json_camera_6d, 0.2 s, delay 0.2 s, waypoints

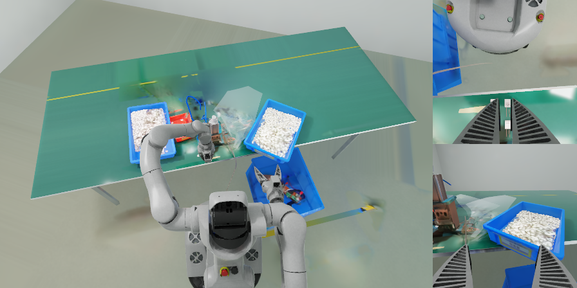R 284 135 1347, -6 -62 78, 100 -7 1, 119. L -58 100 1543, 2 48 88, -99 14 -6, 19. Camera 1417, -1 -48 -87
{"right": {"position": [0.284, 0.135, 1.347], "rotation": [-0.050, -0.779, -0.625, 0.997, -0.075, 0.014], "gripper": 0.119}, "left": {"position": [-0.058, 0.100, 1.543], "rotation": [0.149, 0.866, -0.477, -0.989, 0.138, -0.058], "gripper": 0.019}}

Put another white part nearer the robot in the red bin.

{"right": {"position": [0.284, 0.135, 1.347], "rotation": [-0.050, -0.779, -0.625, 0.997, -0.075, 0.014], "gripper": 0.119}, "left": {"position": [-0.061, 0.102, 1.547], "rotation": [0.150, 0.865, -0.479, -0.989, 0.136, -0.065], "gripper": 0.015}}
